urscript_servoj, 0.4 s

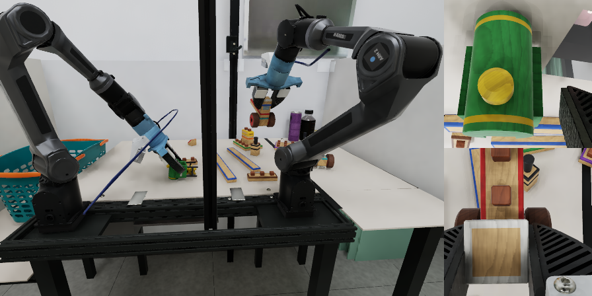R joints 16 41 -49 -9 61 12, 213 -259 237, 66 5 -75, 8 -100 0, 31. L joints -42 82 -32 -56 25 -95, 179 27 46, 12 -56 -82, 98 22 -1, 72. Camera -494 -54 318, 95 -8 -31, -9 -100 0
servoj([0.2709, 0.7100, -0.8513, -0.1524, 1.0692, 0.2176]) # right
rq_move(172) # right
servoj([-0.7255, 1.4395, -0.5521, -0.9756, 0.4444, -1.6504]) # left
rq_move(63) # left

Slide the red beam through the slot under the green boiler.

rq_move(255) # right
servoj([-0.7220, 1.4389, -0.5429, -0.9732, 0.4365, -1.6468]) # left
rq_move(59) # left
